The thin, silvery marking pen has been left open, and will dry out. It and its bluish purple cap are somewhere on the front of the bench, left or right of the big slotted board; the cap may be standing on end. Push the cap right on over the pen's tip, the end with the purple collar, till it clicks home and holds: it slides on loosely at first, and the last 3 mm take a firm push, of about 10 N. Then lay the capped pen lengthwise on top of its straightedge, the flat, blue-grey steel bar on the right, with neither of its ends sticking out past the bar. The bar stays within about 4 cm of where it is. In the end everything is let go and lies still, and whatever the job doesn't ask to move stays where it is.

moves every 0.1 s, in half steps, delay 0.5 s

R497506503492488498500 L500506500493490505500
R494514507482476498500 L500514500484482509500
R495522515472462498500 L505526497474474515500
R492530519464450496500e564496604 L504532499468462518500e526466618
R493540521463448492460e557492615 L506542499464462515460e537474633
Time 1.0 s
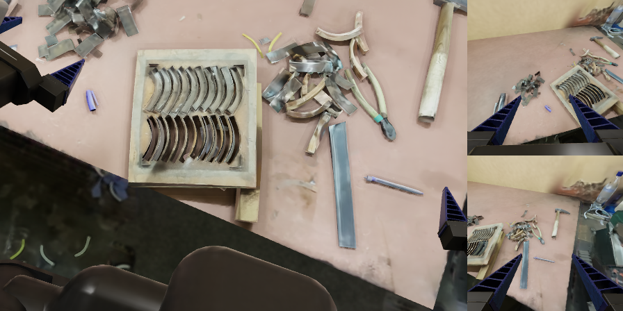C578 R602652271505557582600500494104e599620151 L453653320546558568583500444103e379626227

R491546521464448488460 L508546500464462513460
R492560519465448484460 L504560499461460510460
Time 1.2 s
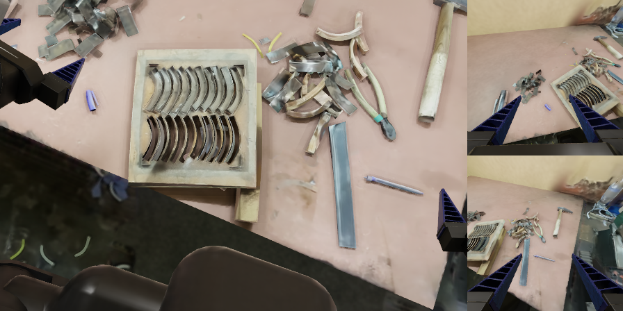C578 R601653271500561579600499501104e601620153 L452654320541562567586499449103e380624230

R494568519465448482460 L506568499460460506466
R494578517466448476469 L502580498459458501478
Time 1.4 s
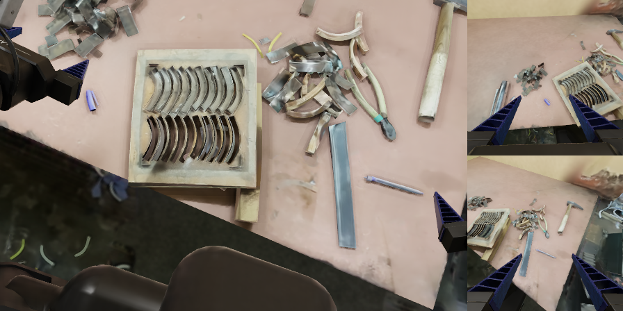C578 R600657273488570570598498518104e607619162 L452658320529571564592498460103e382620239

R492582519471448473485 L503586497457460499492
R490592516473448472500 L501594494458460497500
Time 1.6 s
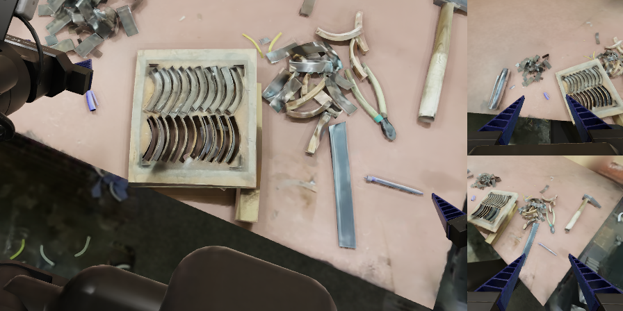C578 R599660274480577560594498533090e611618171 L453661320519578559596498471089e385618250

R492598517474448468500 L501600496460458495500e535512544
R494602511480454469500 L500598498466464495500e529514535
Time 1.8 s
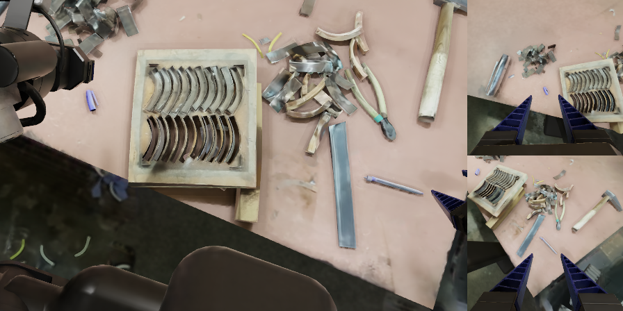C578 R597666276475586545585498552059e614616183 L454667320508586550599499486058e390616261

R494602507483458474500 L498592500473472494500
R496584499489472483500 L498572498482482496500
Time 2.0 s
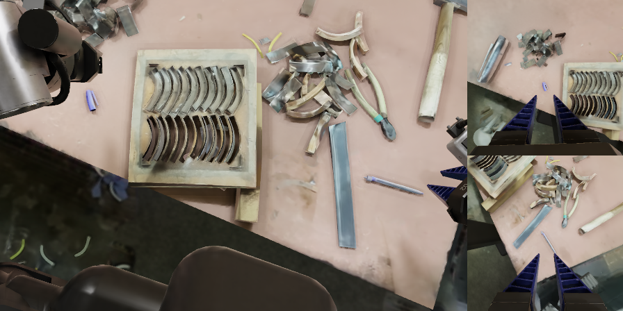C578 R597674278475592529573498568031e615616196 L454675320501593537600498501037e395616269

R497564497494484490500 L496554499490488498500
R501532496497492495500 L500526500496494499500
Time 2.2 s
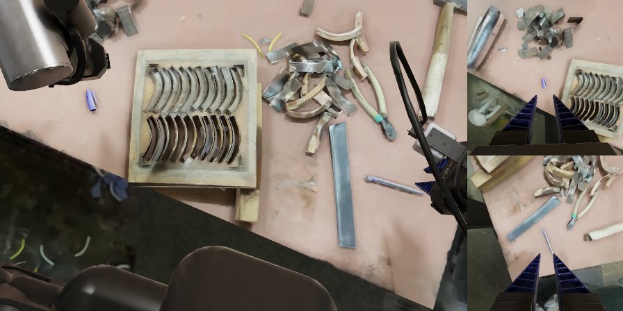C578 R596686281484598513554498584028e614617209 L455687319498598518598498520036e400618276

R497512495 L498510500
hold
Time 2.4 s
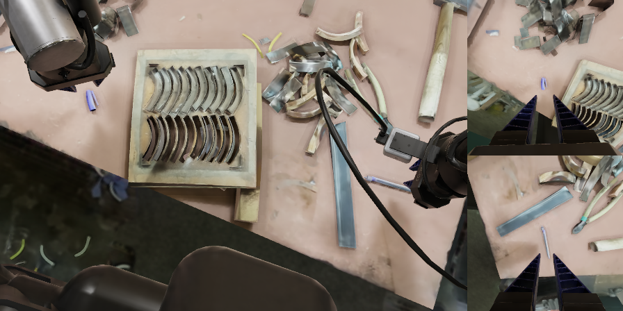C578 R595696282494600505539498592028e613619217 L455697319499600507595499532036e403619279

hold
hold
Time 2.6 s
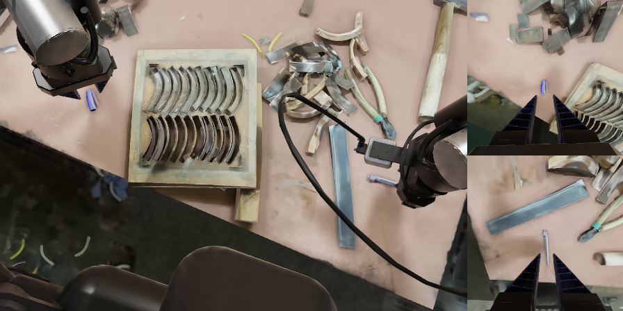C578 R595704283499600501530499595028e612621221 L455704319500600501593500537036e404621281

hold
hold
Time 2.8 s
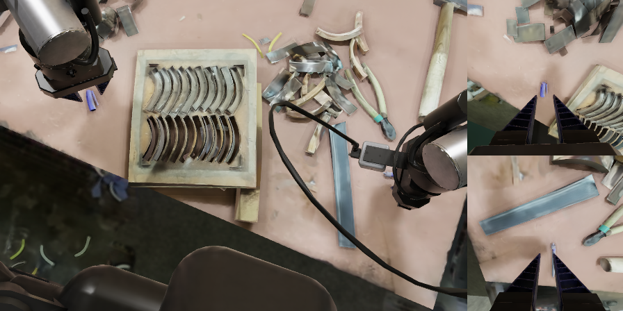C578 R595707282500600500528500596028e612622222 L455706318500600500592500539036e404622281

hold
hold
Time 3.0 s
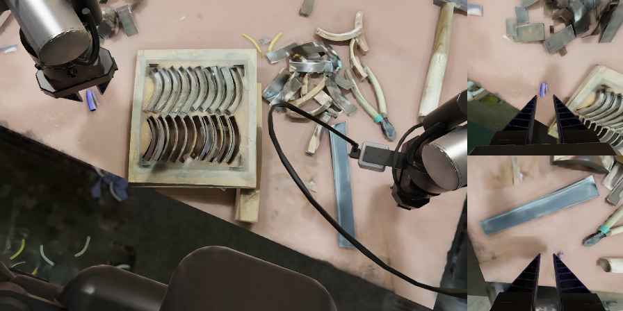C578 R595707282500600500528500596028e612622222 L455706318500600500592500539036e404622282

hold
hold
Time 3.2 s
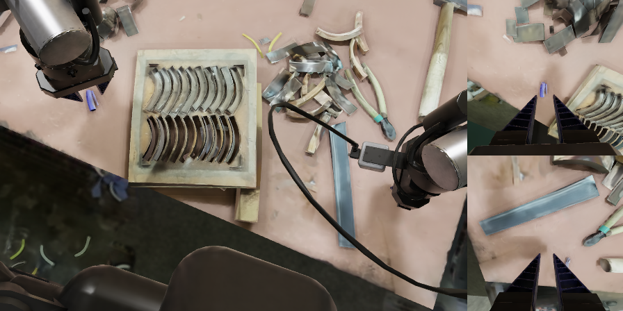C578 R595707282500600500528500596028e612622222 L455706319500600500592500539036e404622282

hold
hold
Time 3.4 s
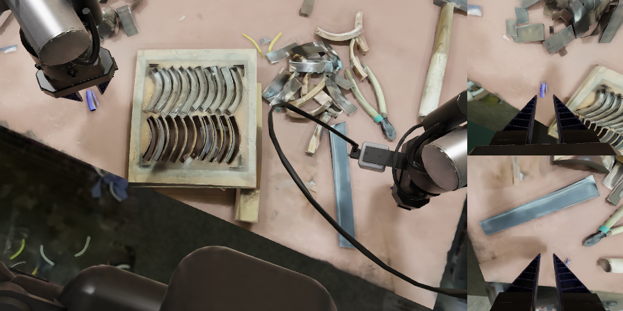C578 R595707282500600500528500596028e612622222 L455706319500600500592500539036e404622282

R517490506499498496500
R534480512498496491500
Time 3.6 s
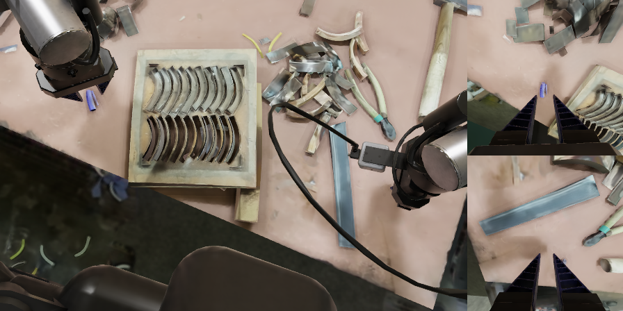C578 R595707282500600500528500596028e612622222 L455706319500600500592500539036e404622282

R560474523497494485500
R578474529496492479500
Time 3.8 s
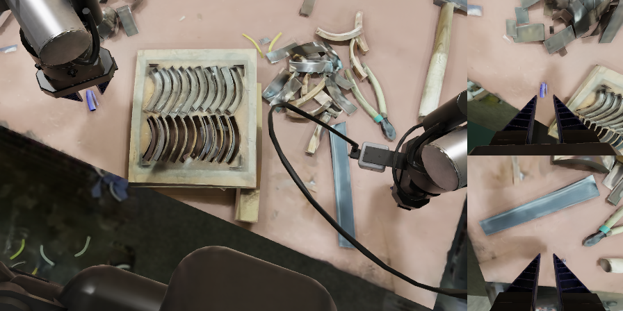C578 R595707282500600500528500596028e612622222 L455706319500600500592500539036e404622282

R580488528496492479500
R573502524496492481500
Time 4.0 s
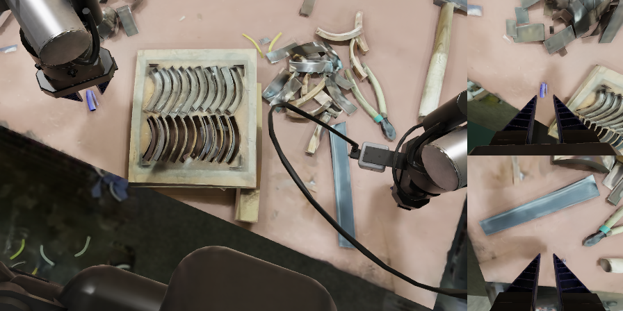C578 R595707282500600500528500596028e612622222 L455706319500600500592500539036e404622282

R543518511497496487500
R514532503497498495500
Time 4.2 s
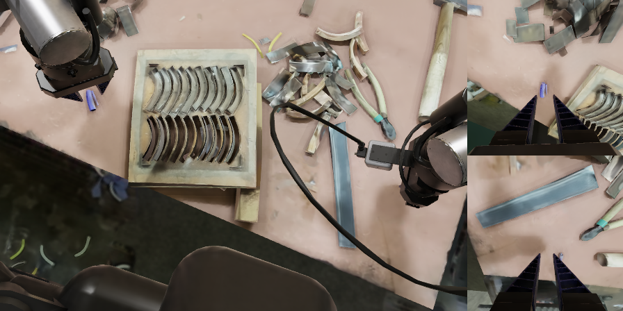C578 R598705283503600499526500596028e611622223 L455706319500600500592500539036e404622282

R502522500
R500506500
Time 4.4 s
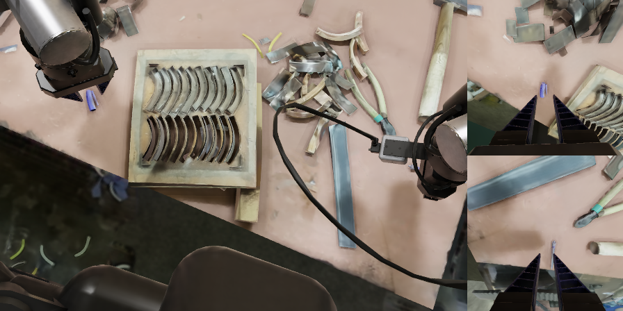C578 R609703286513599498522500598028e610622226 L455706319500600500592500539036e404622282

hold
hold
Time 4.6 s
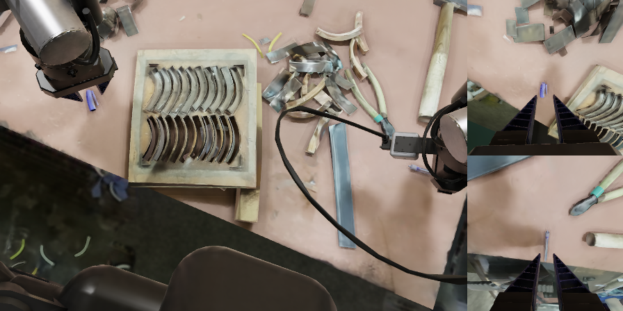C578 R615703288519598497519499598028e609622228 L455706319500600500592500539036e404622282

R502504500500504500500 L498504500
R504508501 L498508500
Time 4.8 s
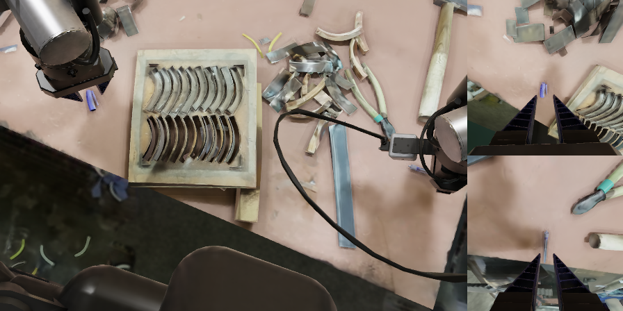C578 R616706288520598496519500598028e609623229 L455706319500600500592500539036e404622282

R502510498500506500500 L498510500
R502510498 L500510500
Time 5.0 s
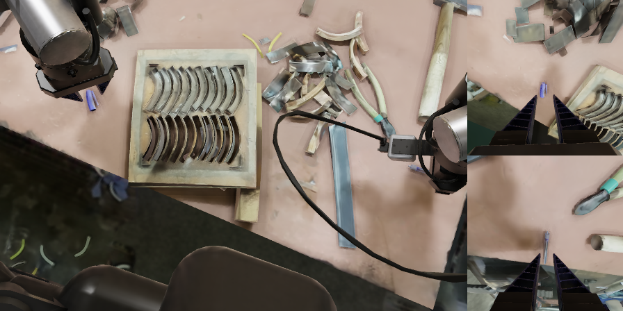C578 R616707288520598496518500598028e609624229 L455706319500600500592500539036e404622282

R502510498500504500500 L500510500
R502510498500506500500 L500510500
R502510498 L500510500
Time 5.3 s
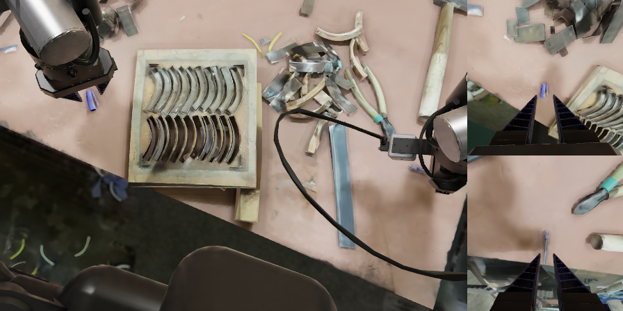C578 R616707288520598496520500598028e609624229 L455707319500600500592500539036e404622282

R502510498500504500500 L500510500
R502510500 L500510500
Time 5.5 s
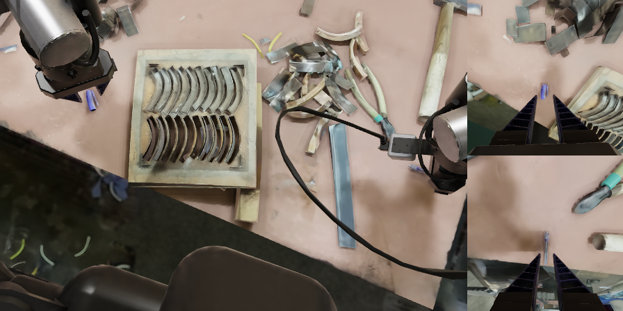C578 R617708288520598495522500598028e609624229 L455708319500600500592500539036e404623282

R502512500 L500510498
R502508500 L502508498
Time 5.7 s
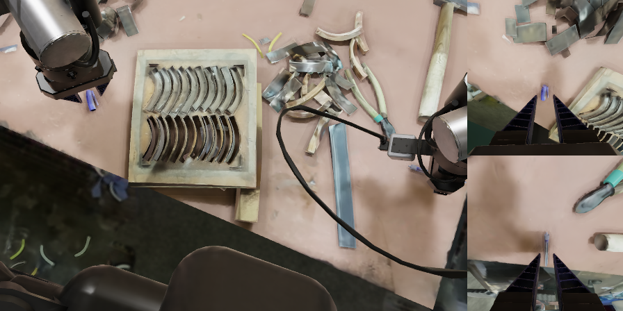C578 R617709288520598495523500597028e609624229 L454708319500600500592500539036e404623282

R502506498 L502506500
R502508500 L502506500
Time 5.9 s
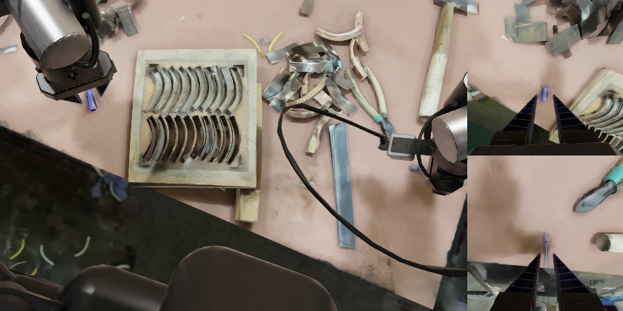C578 R617710288520598495524500597028e609625229 L454709319500600500592500539036e404623282

R500510500 L502508500
R500508500 L502508500
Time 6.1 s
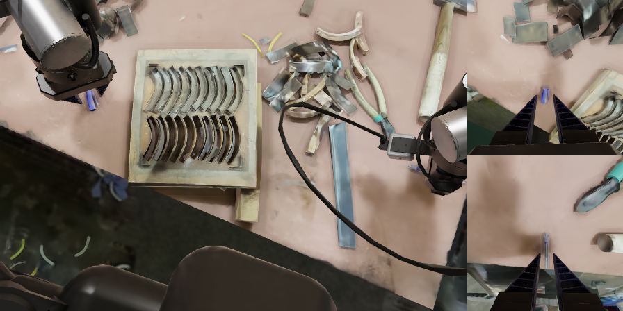C578 R617711288520598495526500597028e609625230 L454710319500600500592500539036e404623282

R500508500 L502508500
R500508500 L502508500
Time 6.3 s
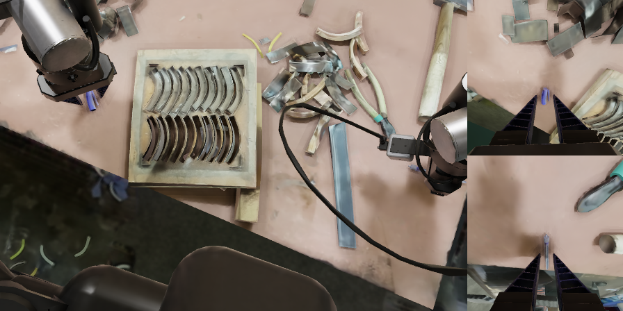C578 R618712288520598495526500597028e609626230 L454711319499600500592501539036e404624282

R500500500 L500500500
R500500500
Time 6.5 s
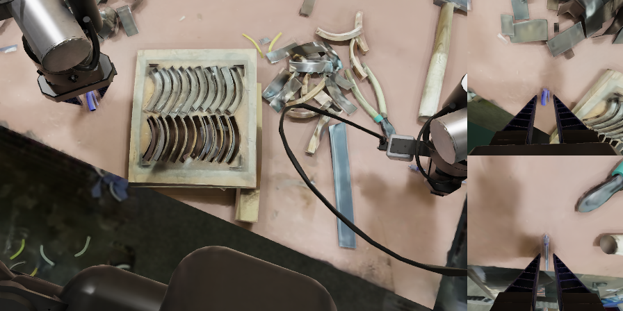C578 R618712288520598495526500597028e609626230 L454712319499600500592500539036e404624282

R500498500 L500498500
R498496500 L500498498
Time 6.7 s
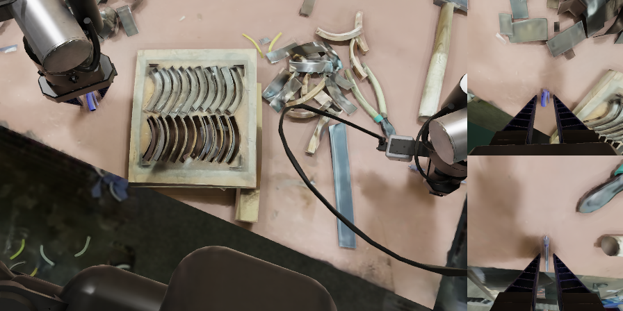C578 R618713288520598495526500597028e609626230 L454713319500600500592500539036e404624282

hold
hold
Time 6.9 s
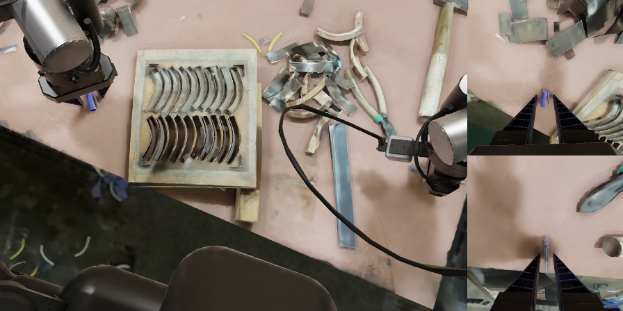C578 R618714288520598495526500597028e609626230 L454713319500600500592500539035e404624282

hold
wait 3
R502502500500500500473 L502498498500500500464
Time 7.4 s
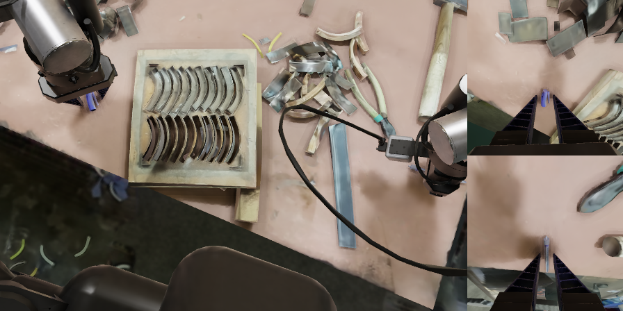C578 R618714287520598495526500597028e609626230 L454713319500600500592500539035e404624282

R506502499500500500473 L503500497500502500464
R506502499500500500487 L503500497500502500479
R504502499500500500494 L502500498500500500484
R502502498500500500494 L500500500500500500484
R502502498500500500494 L500500500500500500484
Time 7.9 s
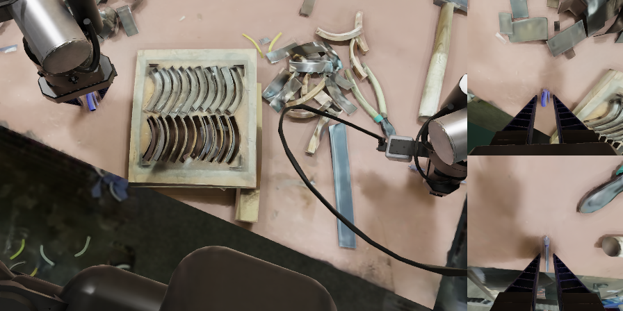C578 R618713287520598495526500597021e609626230 L454713318500600500592500539028e404624282

R502478500 L500476500
R500454500 L500450500
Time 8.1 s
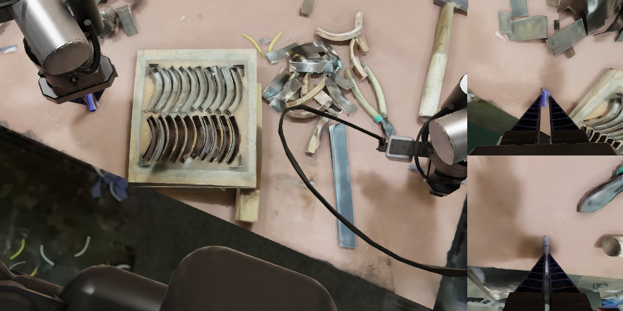C578 R618713287520598495525500597008e609626230 L454713318500600500592500539017e404624282

R485416503501506506494 L518414504502504492490
R471394502497512512494 L532394503503506486490
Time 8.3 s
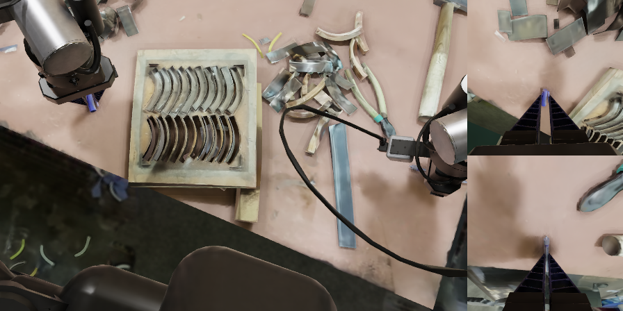C578 R618713287520598495526500597008e609626230 L454713318500600500592500539017e404624282

R440412505495526523494 L571410503510512473490
R407444502490538535494 L600434499512520462490
R396462498487542540494 L612452493512524455490
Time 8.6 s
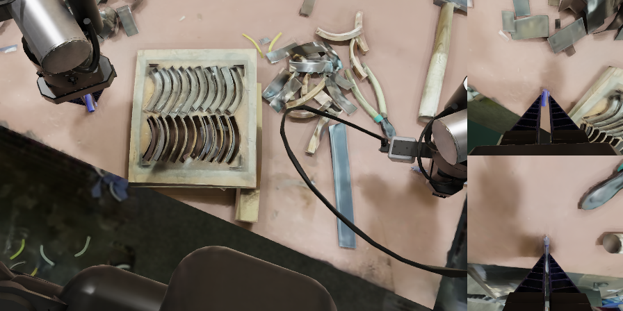C578 R619712287520598494525501597008e610626229 L454711317499600499592501539017e404624282

R396468500487544540494 L615458496512522454490
R396472498487544540494 L614462494512522455490
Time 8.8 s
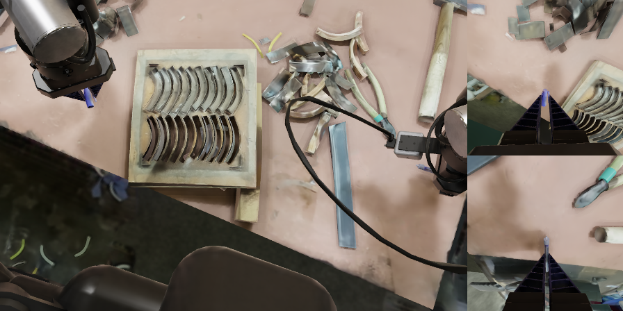C578 R616702286516598492528503596008e609622229 L456700317502600499593498537017e403621280

R396474496485542542494 L614462492512522455490
R396474496485542542494e503500497 L615462490512524455490
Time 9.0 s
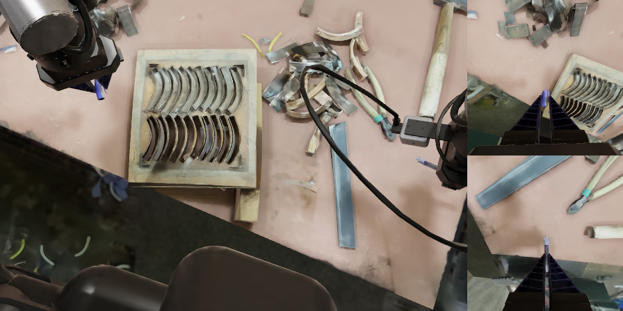C578 R608694286505599488538510592008e606620231 L465692317514599502594486532017e403619279

R396474498487542542494e512498484 L615462490512524455490
R401474495486542538494 L614462492512522455490
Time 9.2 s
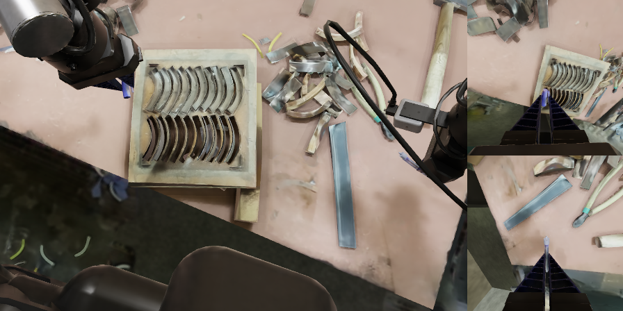C578 R596690285487598483550521584008e604620234 L477687317531595505592469522017e402619278

R397476492485542540494 L614464492510522455490
R395476492487542542494 L614462492510522455490e536522534
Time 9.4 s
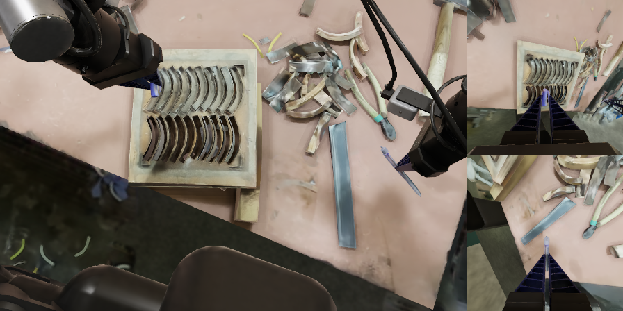C578 R585687285470594482559533573008e604621236 L489682316547588506587453513017e402619278

R395476492485542542494 L613462496510522453490e544528540
R404476491486536538494 L601470495511518459490
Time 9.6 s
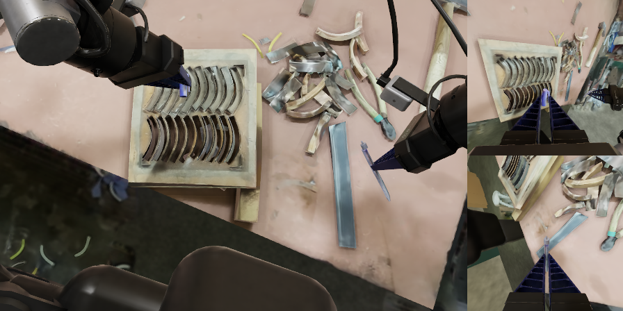C578 R573684285452586483563547561008e604622235 L501678315562579505579438503017e403621280

R411478493488532534494 L591474495508516465490
R443482506491522523494 L561480484505512475490
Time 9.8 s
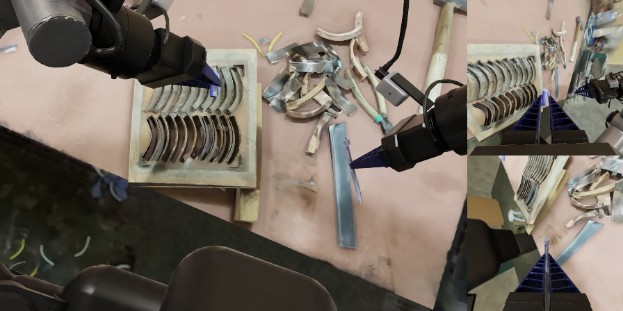C578 R562681285437577488565560548008e607622232 L513674314574567502567426493017e405623282

R470488514495512513494 L533492481501506484490
R486492515499506506494e503516503 L514498485500502492490
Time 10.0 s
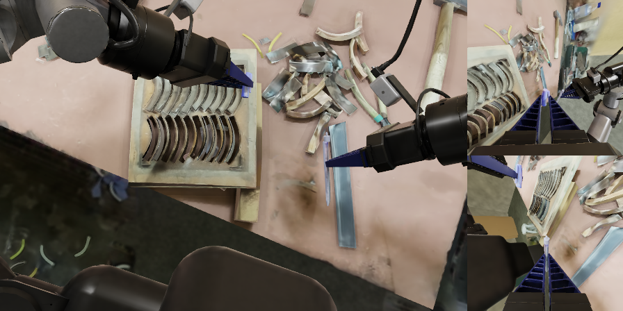C578 R551678284425566497561572534008e610623227 L526669313585553497552416484017e409626286

R495500503e502514502 L506500493e502490500
Le502486498
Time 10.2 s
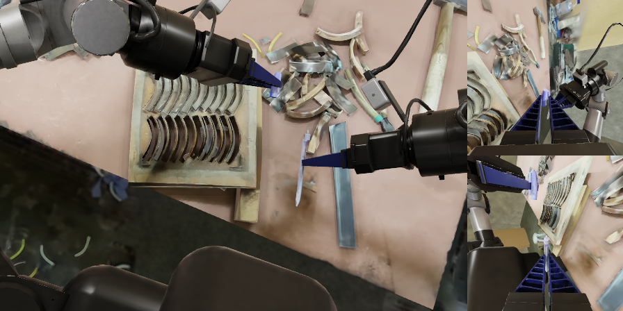C578 R541675284416555505554581522008e612624223 L536666312591541493538410477017e413630290

hold
hold
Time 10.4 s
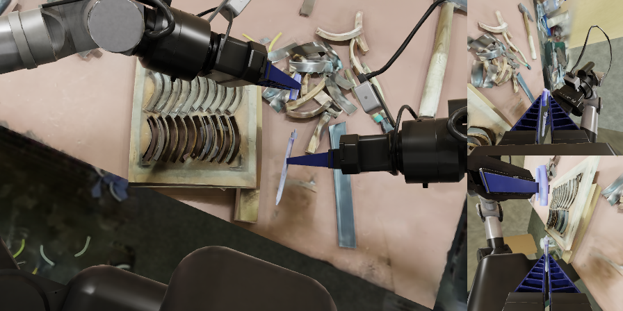C578 R536673285413549509550585516008e614625221 L541664310594533490530408474017e416635293

hold
hold
